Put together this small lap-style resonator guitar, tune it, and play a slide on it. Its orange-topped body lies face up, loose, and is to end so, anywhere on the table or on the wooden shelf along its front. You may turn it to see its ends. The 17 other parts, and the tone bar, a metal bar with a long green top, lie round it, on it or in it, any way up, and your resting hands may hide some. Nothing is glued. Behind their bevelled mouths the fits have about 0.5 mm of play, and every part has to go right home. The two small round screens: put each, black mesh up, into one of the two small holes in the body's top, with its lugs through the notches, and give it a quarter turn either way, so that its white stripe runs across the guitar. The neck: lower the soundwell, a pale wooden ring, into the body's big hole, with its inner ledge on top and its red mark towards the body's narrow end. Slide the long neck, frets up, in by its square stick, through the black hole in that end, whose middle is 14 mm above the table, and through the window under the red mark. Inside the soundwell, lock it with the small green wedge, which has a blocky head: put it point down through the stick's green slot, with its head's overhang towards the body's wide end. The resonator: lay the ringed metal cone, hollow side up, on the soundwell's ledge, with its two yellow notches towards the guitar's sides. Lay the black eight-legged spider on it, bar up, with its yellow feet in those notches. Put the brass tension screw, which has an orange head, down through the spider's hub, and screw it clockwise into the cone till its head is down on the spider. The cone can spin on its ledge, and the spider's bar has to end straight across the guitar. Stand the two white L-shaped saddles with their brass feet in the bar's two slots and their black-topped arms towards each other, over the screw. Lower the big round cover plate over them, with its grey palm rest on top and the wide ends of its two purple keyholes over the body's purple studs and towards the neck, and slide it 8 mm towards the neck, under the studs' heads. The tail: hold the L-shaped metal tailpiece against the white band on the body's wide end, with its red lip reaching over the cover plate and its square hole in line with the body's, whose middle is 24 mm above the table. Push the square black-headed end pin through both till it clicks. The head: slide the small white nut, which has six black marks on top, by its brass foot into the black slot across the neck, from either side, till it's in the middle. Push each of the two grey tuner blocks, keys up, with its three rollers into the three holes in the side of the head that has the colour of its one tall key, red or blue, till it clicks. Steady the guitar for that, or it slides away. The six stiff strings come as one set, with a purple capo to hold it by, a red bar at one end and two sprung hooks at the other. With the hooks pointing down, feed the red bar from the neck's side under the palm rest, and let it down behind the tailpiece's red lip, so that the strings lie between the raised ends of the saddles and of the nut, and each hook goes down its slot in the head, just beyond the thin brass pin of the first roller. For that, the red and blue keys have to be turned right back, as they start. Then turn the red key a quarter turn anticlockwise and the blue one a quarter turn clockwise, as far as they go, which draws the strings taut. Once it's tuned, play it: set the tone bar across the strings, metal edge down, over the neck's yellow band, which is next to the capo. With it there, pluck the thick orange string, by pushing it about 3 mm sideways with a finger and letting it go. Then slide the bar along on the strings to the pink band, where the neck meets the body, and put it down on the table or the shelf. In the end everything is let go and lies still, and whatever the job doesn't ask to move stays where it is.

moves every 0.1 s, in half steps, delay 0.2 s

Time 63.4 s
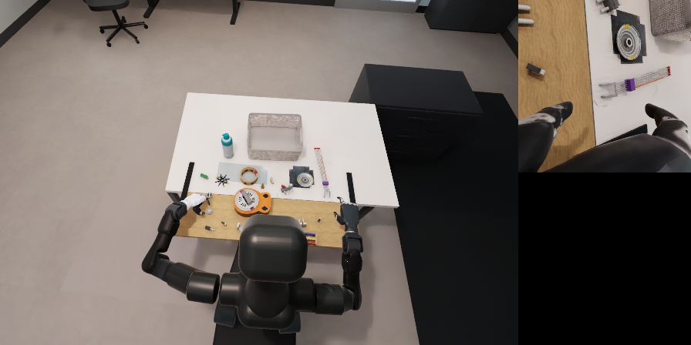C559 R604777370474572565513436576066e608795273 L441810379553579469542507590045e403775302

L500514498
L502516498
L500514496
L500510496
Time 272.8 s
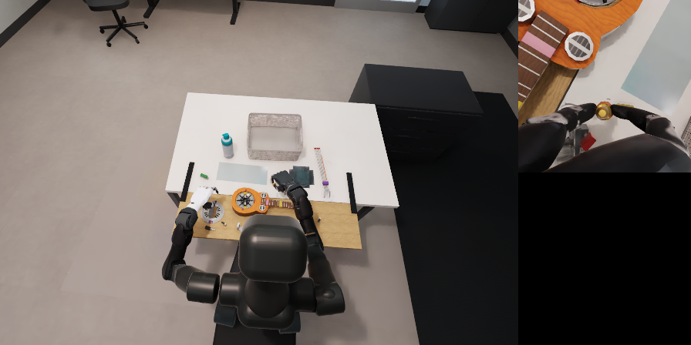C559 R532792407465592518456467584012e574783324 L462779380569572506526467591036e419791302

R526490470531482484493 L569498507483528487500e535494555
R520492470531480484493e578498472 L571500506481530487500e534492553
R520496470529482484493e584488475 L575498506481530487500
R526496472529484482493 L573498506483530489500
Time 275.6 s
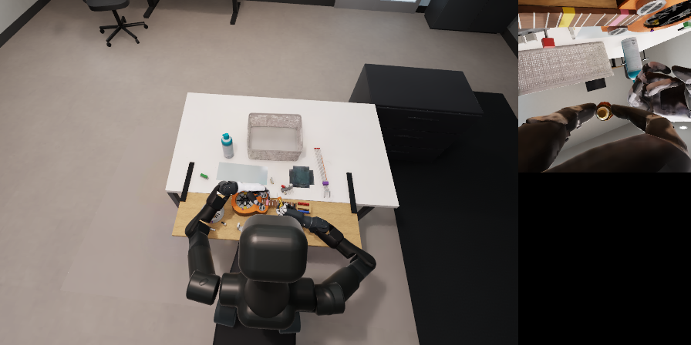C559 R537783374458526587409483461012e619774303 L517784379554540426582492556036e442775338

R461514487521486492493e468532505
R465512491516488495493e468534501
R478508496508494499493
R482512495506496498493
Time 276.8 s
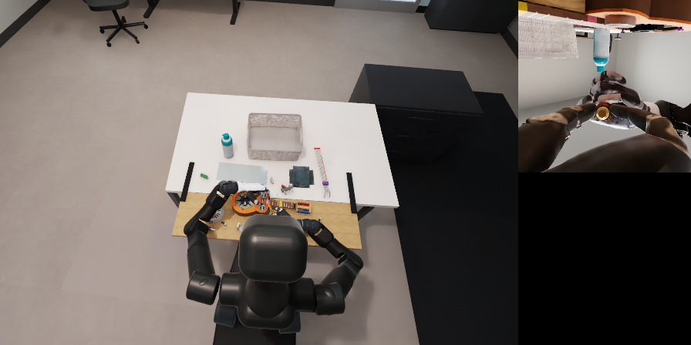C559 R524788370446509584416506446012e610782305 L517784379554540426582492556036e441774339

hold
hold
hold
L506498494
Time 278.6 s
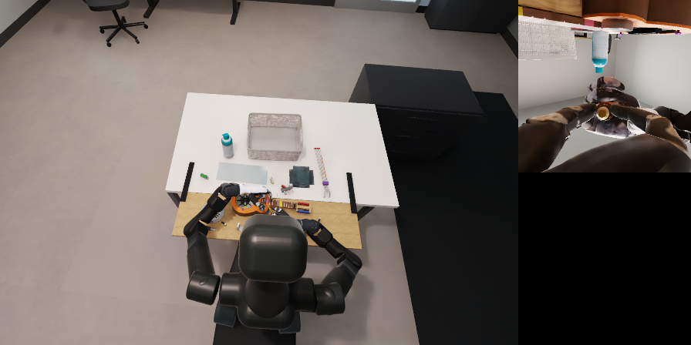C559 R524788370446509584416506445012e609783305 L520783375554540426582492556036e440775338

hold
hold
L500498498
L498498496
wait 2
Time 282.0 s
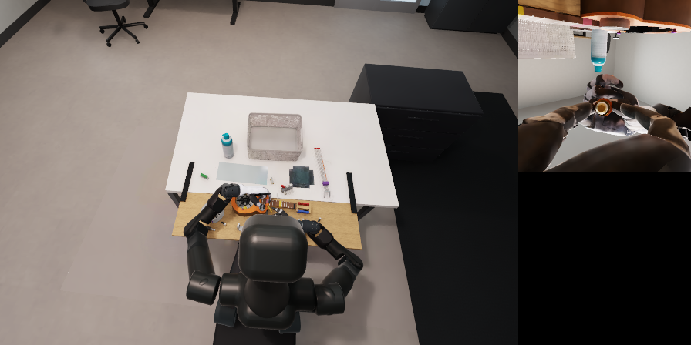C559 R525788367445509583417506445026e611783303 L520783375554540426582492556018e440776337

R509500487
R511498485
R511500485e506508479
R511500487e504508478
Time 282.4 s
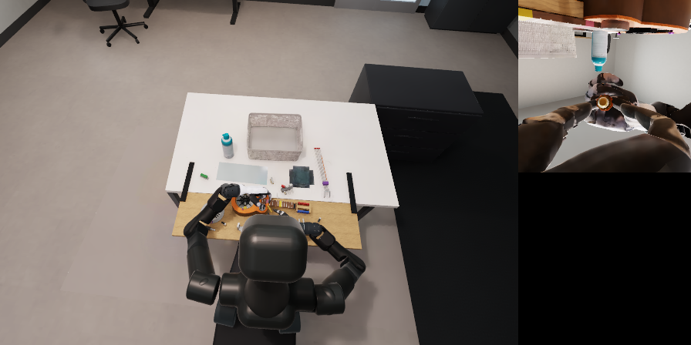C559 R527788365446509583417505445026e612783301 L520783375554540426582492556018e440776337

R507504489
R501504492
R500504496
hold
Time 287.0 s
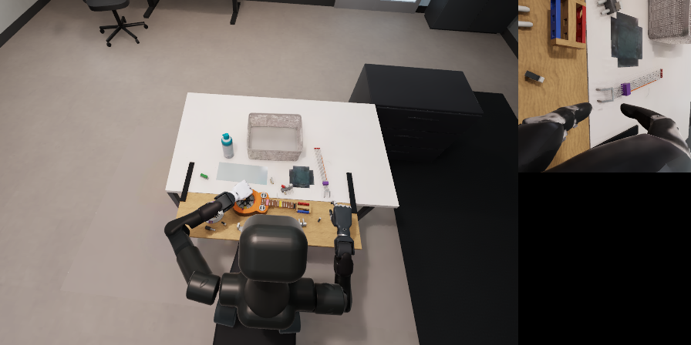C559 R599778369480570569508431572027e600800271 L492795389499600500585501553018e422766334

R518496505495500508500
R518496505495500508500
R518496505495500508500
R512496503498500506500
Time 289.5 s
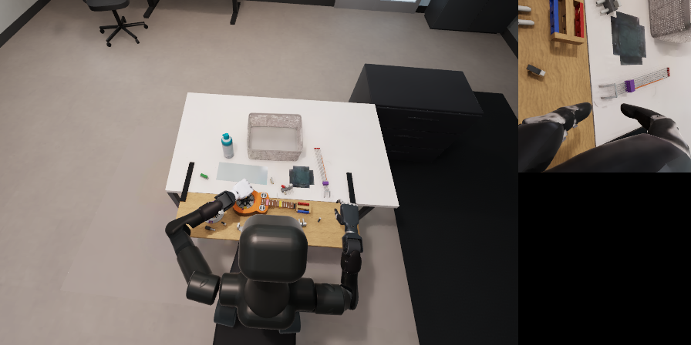C559 R604777370473571565512436576027e605797273 L493795391501600502585498553018e423766335

L497504492
L498504496
L500502496
hold
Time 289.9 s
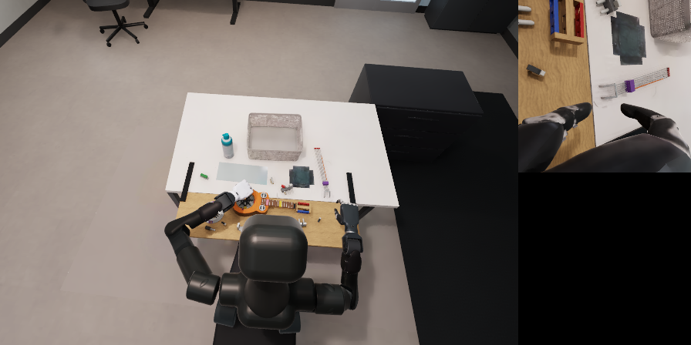C559 R604777370473571565512436576027e605797273 L493795390501600502585499553018e422766334

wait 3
L500508500
L502512500
L502516500
L502514500
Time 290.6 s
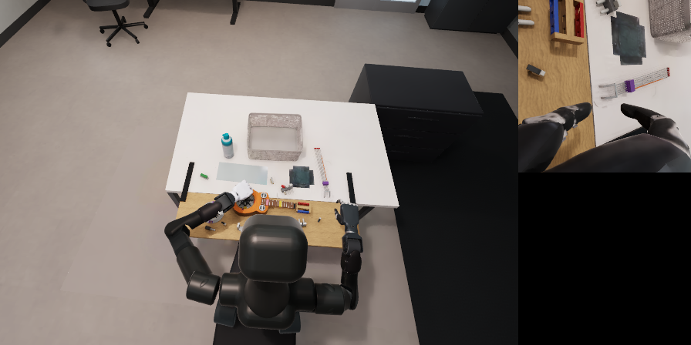C559 R604777370473571565512436576027e605797273 L493796389501600501585499553018e422767334

L502514500
L502512500
L502510500
L502508500
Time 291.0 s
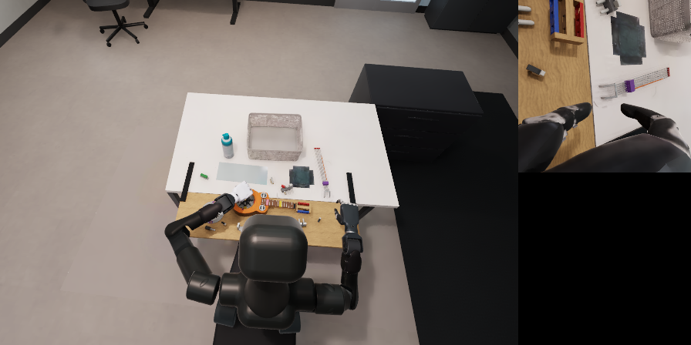C559 R604777370473571565512436576027e605797273 L493798389501600501585499553018e422768333

L502508500
L502504502
hold
L500502500
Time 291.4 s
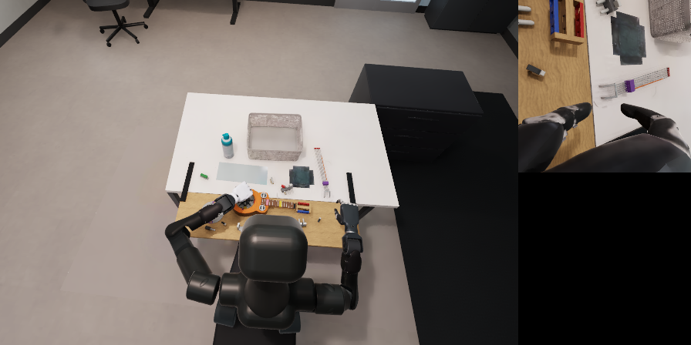C559 R604777370473571565512436576027e605797273 L493799389501600502585498553018e423769333

L496502500
L496502498
L496502498
L502502498
L506504498
L506502500
L504502502
L500500504
L498498506
L498502502
L498506496
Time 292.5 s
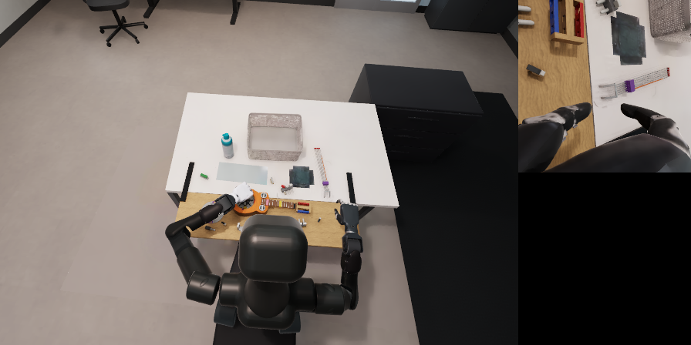C559 R604777370473571565512436576027e605797273 L493800389501600501585499553018e423769333

L500510496
L502514500
L502512500
L500514500
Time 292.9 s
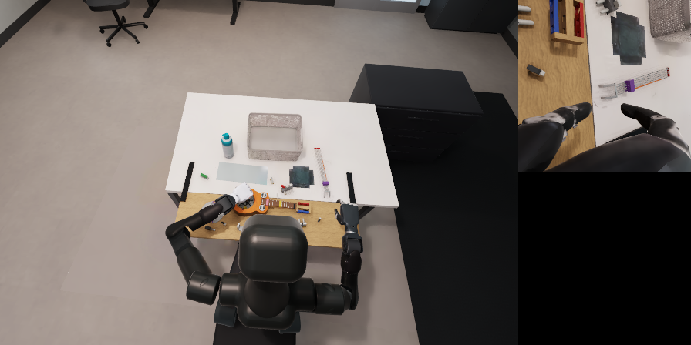C559 R604777370473571565512436576027e605797273 L493801389501600502585498553018e423769332

L498516500
L498514500
L498514500
L500500500
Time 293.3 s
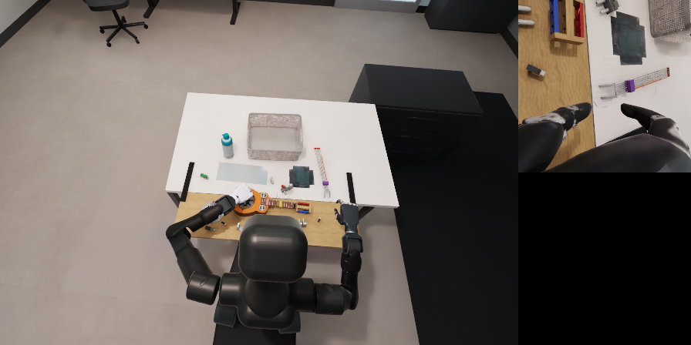C559 R604777370473571565512436576027e605797273 L493802389501600502585498553018e423770332

L500500500500500500490
hold
hold
hold
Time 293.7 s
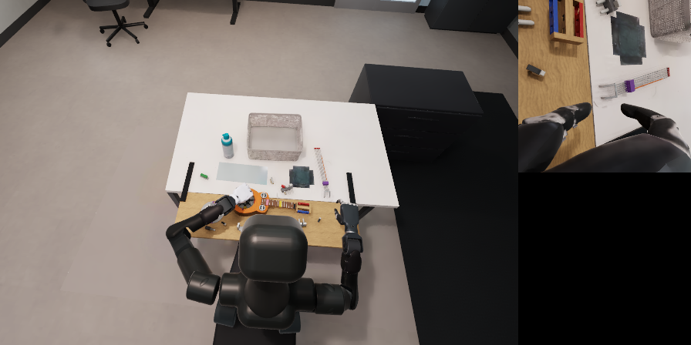C559 R604777370473571565512436576027e605797273 L493802389501600502585498553018e423770332

hold
L500500500500500500524
L500500500500500500524
L500500500500500500514
hold
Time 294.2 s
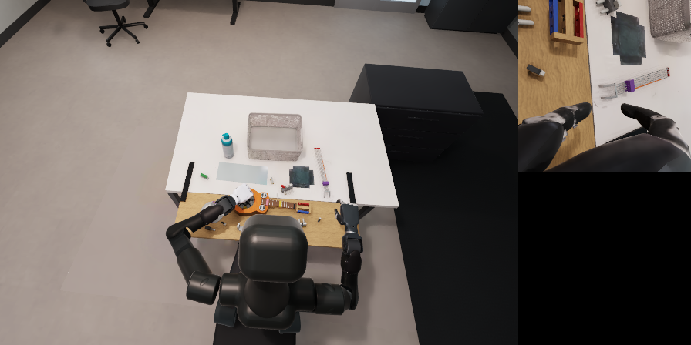C559 R604777370473571565512436576027e605797273 L493802389501600502585498553031e423770332

hold
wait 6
L500476502506498504505
L498452504513496507505
L504454500521490510500
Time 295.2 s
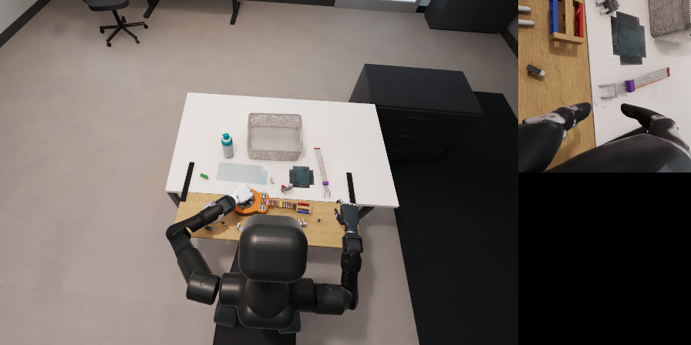C559 R604777370473571565512436576027e605797273 L492802389500600503584499554034e423770332

L508466501527486514500
L513482493521482514500e542540497
L517486491519480515500e556552496
L519494490515476509500
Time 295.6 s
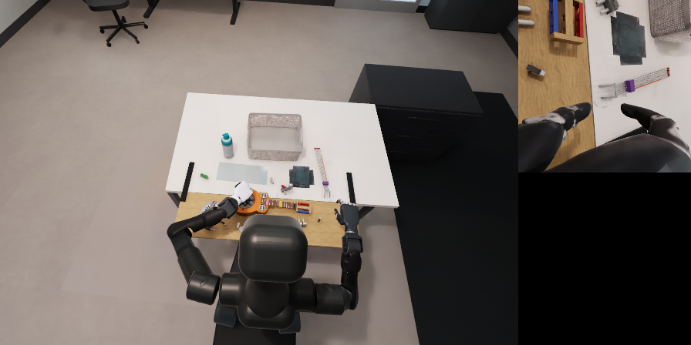C559 R604777370473571565512436576027e605797273 L491794391486597520578498563035e427772333

L519500490511474509500
L517502493509472509500e576548494
L518504495507470509500e585552487
L515514493501468508500
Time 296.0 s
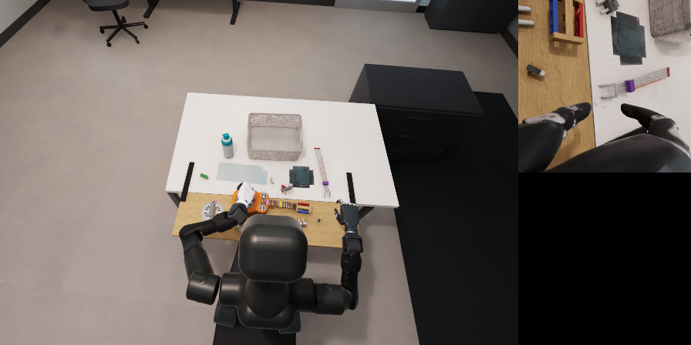C559 R604777370473571565512436576027e605797273 L493792391473592528564496577035e440781331

L516518495499468508500
L517530489492464503500e653572426
L515534487488464505500e636540443
L517532491488466503500
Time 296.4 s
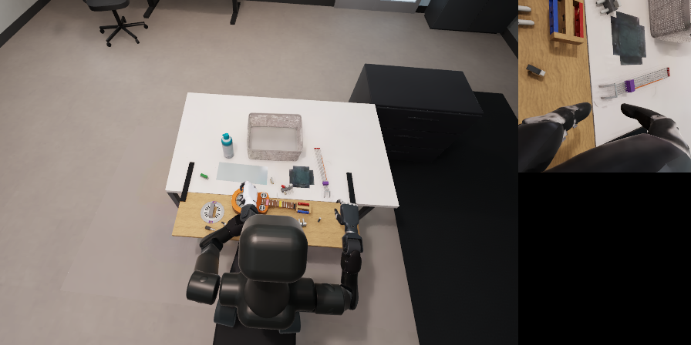C559 R604777370473571565512436576027e605797273 L493792392457587523543497590035e462793324

L518526495490468505500
L512520497492478503500e567496485
L510520497494488498500
L504516498498492500500
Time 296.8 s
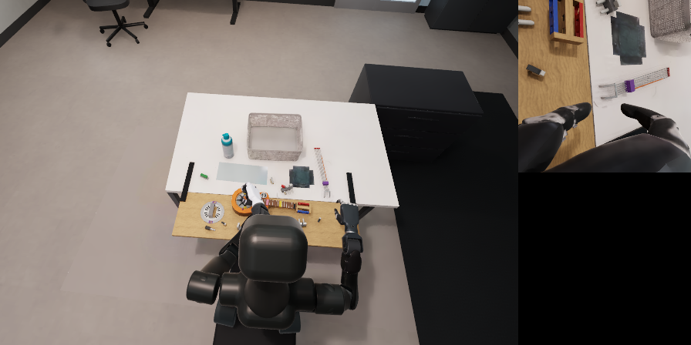C559 R604777370473571565512436576028e605797273 L495797391450586508522504597035e480796318

L500516500498494500500
L498516500498494500500
L500510500
L502504500
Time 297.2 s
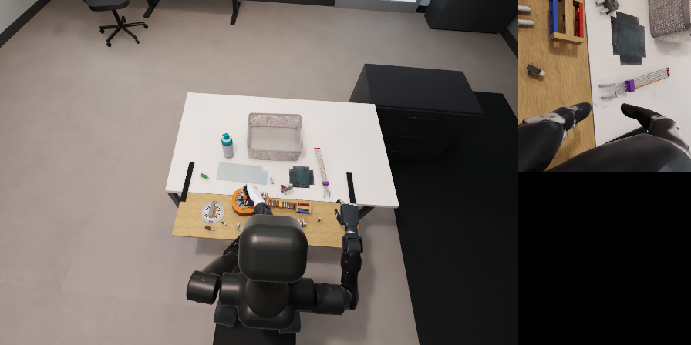C559 R604777370473571565512436576028e605797273 L495800391449586504517505598035e484796317

Le510500495
Le510500495
hold
hold
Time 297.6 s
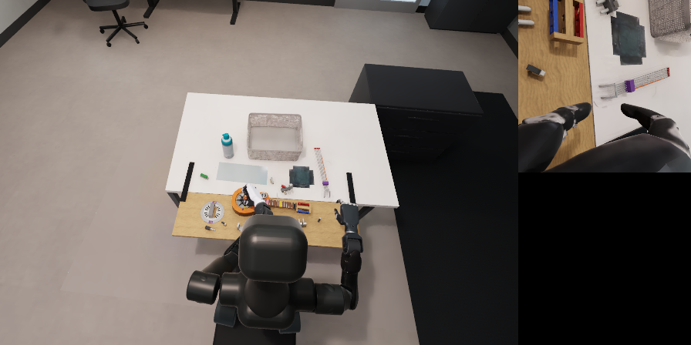C559 R604777370473571565512436576028e605797273 L495801391449586504516505599035e484796316

hold
L500504498
L498508496
L498512496
L496514498
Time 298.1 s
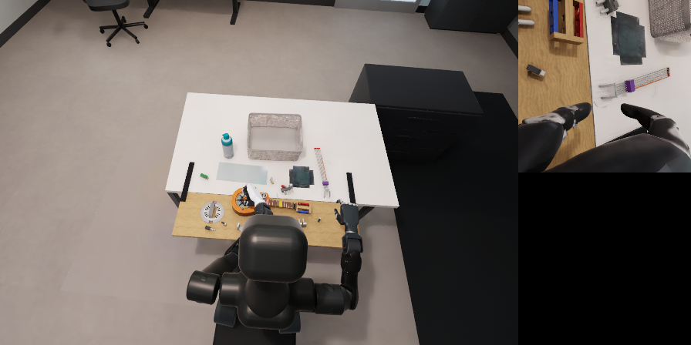C559 R604777370473571565512436576028e605797273 L495802391449586504517505598035e485796316

L496510500
L498504500
hold
hold
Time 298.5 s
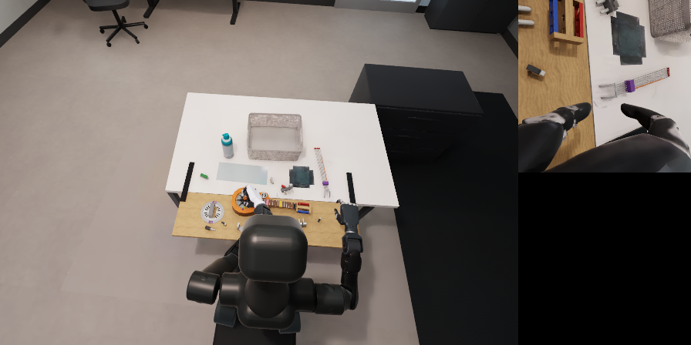C559 R604777370473571565512436576028e605797273 L495803390450586504517506598035e484797315

hold
L500500500500500500469
L500500500500500500469
L500500500500500502491
L500500500500500500493
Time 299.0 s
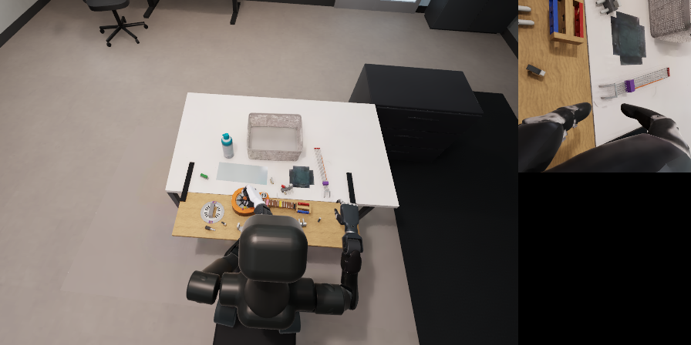C559 R604777370473571565512436576028e605797273 L495803390450586504517506598018e484797315

L500500500500500500493
L500500500500500500493
L500502500500516500490
L500504500500534500490
L496504498500540500490
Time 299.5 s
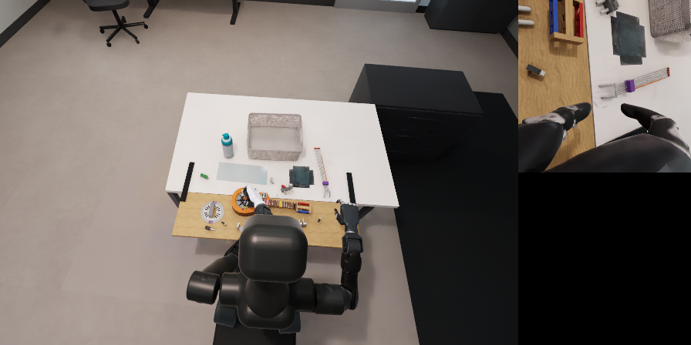C559 R604777370473571565512436576028e605797273 L495803391449586506520506598018e482798314

L496504496500538500490
L494502496502538502490
L496502496500540502490
L494504496500540502490e407496511
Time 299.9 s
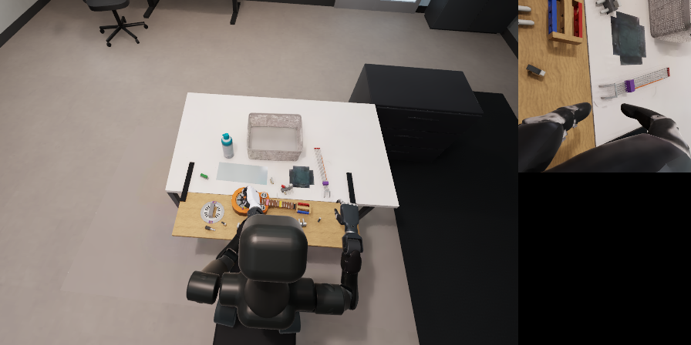C559 R604777370473571565512436576028e605797273 L494803390453586520546505588018e471800313

L490502499500536502490e397486520
L492502499500538504490
L490502501500538504490
L492500501502538502490e405468518
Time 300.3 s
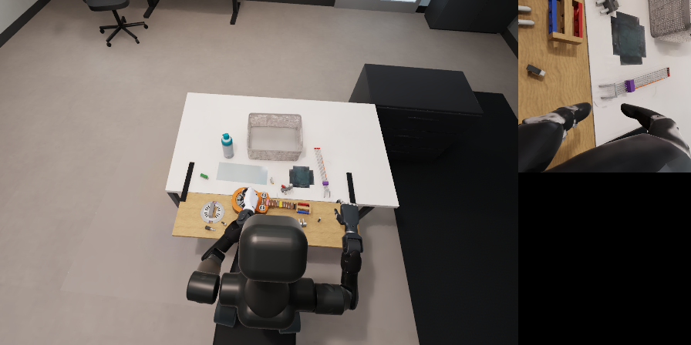C559 R604777370473571565512436576028e605797273 L494804390461586532569505572018e454799315

L492500501502538502490e402458524
L492502501500540506490
L492502503500538504490
L490504501500538504490
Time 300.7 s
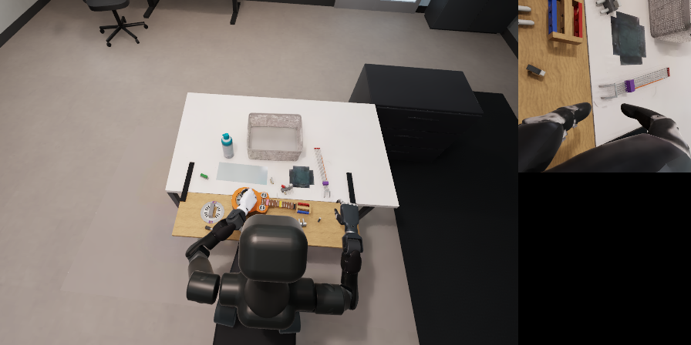C559 R604777370473571565512436576028e605797273 L493804390472586542586504550018e438792317

L490506501500538504490e424436526
L490506501498538504490e426428532
L490506501498540506490
L492502503500538504490
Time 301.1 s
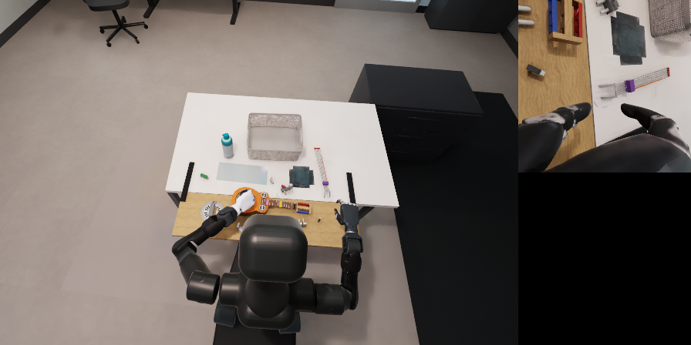C559 R604777370473571565512436576028e605797273 L493804390484586549597504525018e425784320

L492504503498538504490
L492504503498538504490e468434533
L492504503500536502490e473428536
L492504503500536504490
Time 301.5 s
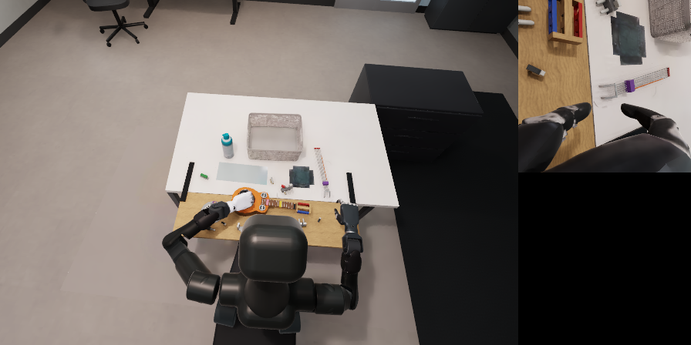C559 R604777370473571565512436576028e605797273 L492804390498586551600504497018e418773325

L492504505500538504490
L494502504500538504490
L494502504498536504490e511446541
L496502506498536502490e518444547
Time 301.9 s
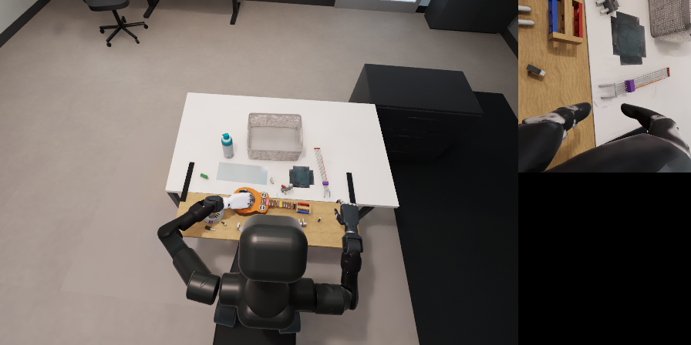C559 R604777370473571565512436576028e605797273 L492804390513585550595504469018e417763332

L494502506500538504490
L496500506502538504490
L499500508500536504490
L499500508500520502490e530474530
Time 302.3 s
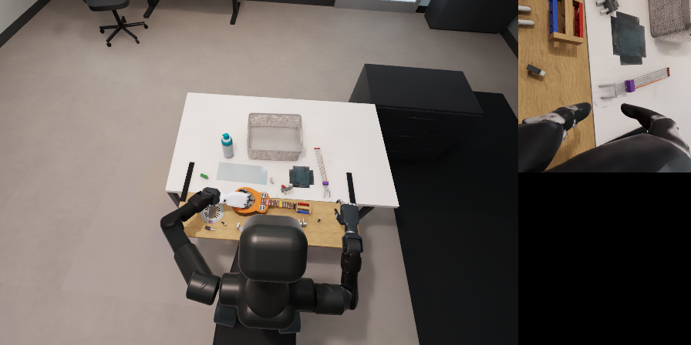C559 R604777370473571565512436576028e605797273 L491804391526585545583504444018e421755339

L501500508e513480515
L498504502
hold
hold
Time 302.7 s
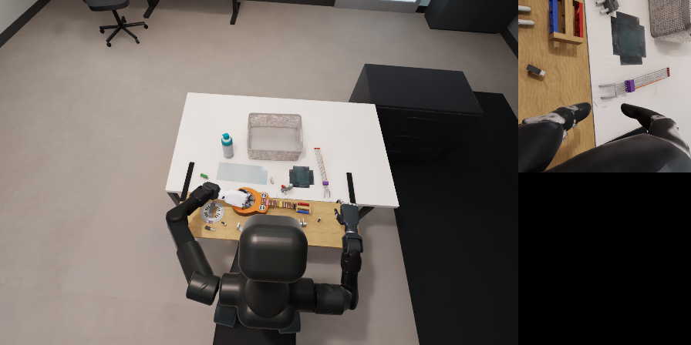C559 R604777370473571565512436576028e605797273 L491804391529586542577505437018e425753343

hold
L498502502500500502531
L498502502500500502531
L500500500500500500518
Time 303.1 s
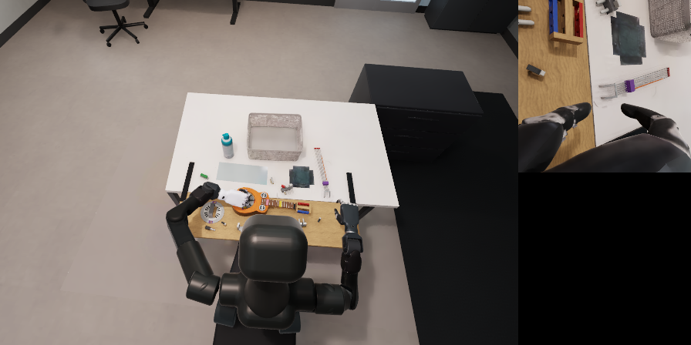C559 R604777370473571565512436576028e605797273 L491804391529586542577505437024e425752343

L502498500500500500505
hold
hold
hold
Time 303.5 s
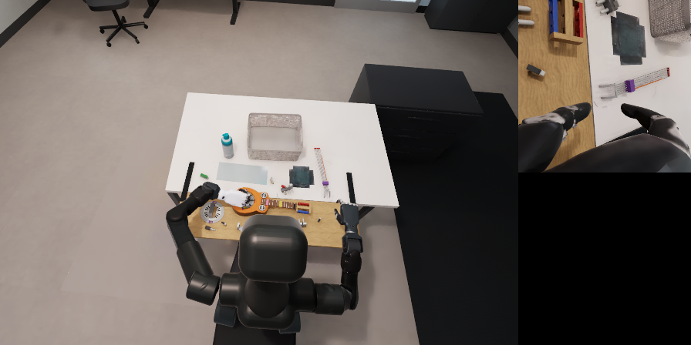C559 R604777370473571565512436576028e605797273 L490805391528586542578505437040e424752342

L500498498500484500500
L500496498498466500500
L497496488498464498500
L495502486498464498500e462492477
L499504488498464498500e471490482
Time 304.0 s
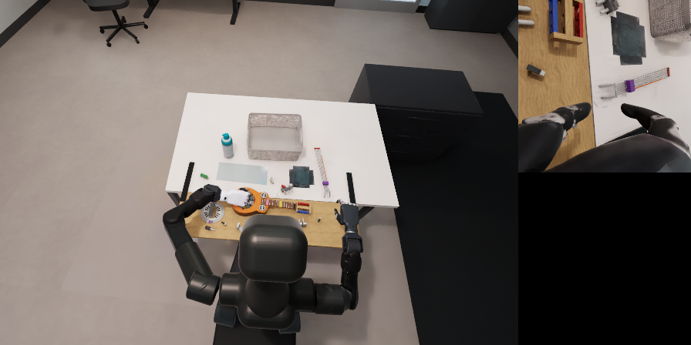C559 R604777370473571565512436576028e605797273 L491804393519586548588507453040e420752340

L497506488498468504500
L501498490500466500500
L503498490500464498500
L505504486498466498500
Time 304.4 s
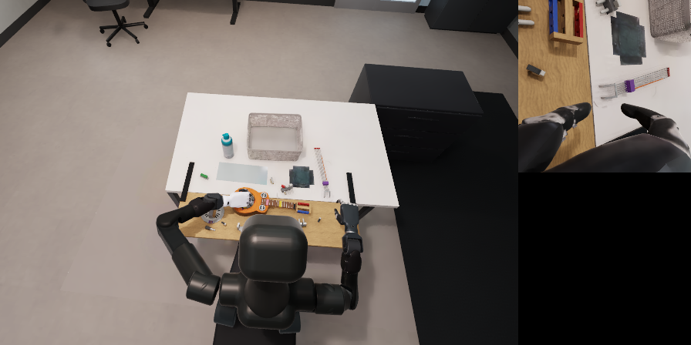C559 R604777370473571565512436576028e605797273 L491804392505586551598507479040e416753336

L509502487498466498500
L509502489498464498500
L511500489500466496500
L511502489500466496500
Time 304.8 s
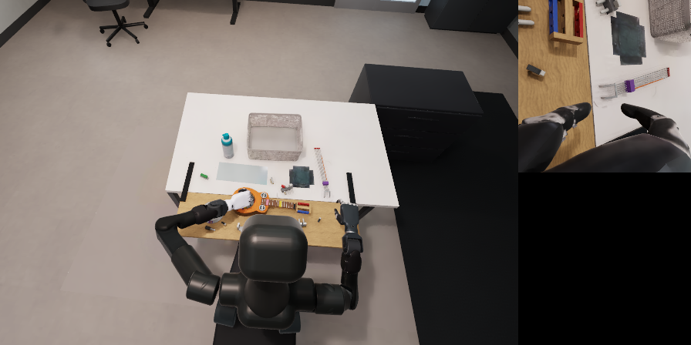C559 R604777370473571565512436576028e605797273 L490804392490585551599508507040e415758334

L509502491498464498500
L513502491498464498500
L513500493500466496500
L515500491500466496500e545566486
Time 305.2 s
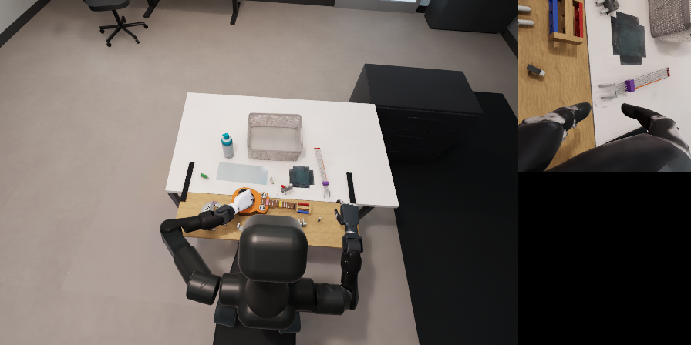C559 R604777370473571565512436576028e605797273 L490804391476585546593508535040e420765333

L511502493500464498500e553574482
L515506489498464494500
L513508489496464496500
L514502495498464496500e569558486
